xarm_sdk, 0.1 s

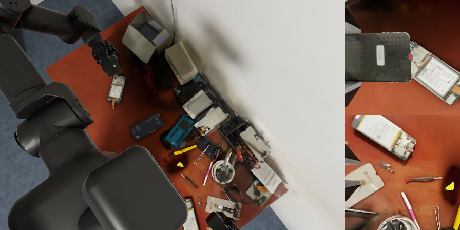R 168 -308 128, -4 28 -96, 99 16 0, 23. L 194 561 87, 0 0 -100, -98 22 0, 70. Camera 187 28 1048, 10 13 -99, 81 -59 0
right.set_servo_cartesian([168.0, -308.2, 128.4, 179.7, -16.2, 99.3])
right.set_gripper_position(186)
left.set_servo_cartesian([193.6, 561.1, 86.7, -179.9, 0.2, -102.7])
left.set_gripper_position(556)

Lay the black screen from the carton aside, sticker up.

right.set_gripper_position(193)
left.set_servo_cartesian([187.5, 587.4, 69.8, -179.9, 0.2, -103.2])
left.set_gripper_position(461)
